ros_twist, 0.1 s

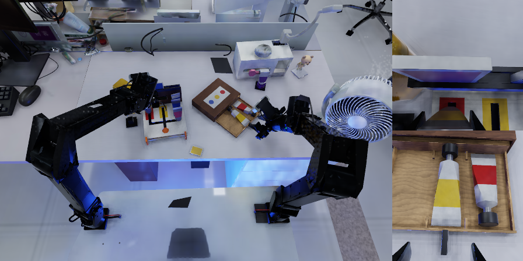R 330 -274 61, 49 49 -72, 70 -71 0, 49. L 414 155 100, 61 8 -79, 14 -99 1, 36. Camera -121 -16 832, 48 -2 -88, -3 -100 1

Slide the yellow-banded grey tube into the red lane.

right_twist: {linear: {x: 0.000, y: 0.000, z: 0.000}, angular: {x: 0.00, y: 0.00, z: 0.00}}
right_gripper: {position: 0.050}
left_twist: {linear: {x: 0.020, y: -0.002, z: 0.000}, angular: {x: 0.00, y: 0.00, z: 0.00}}
left_gripper: {position: 0.024}
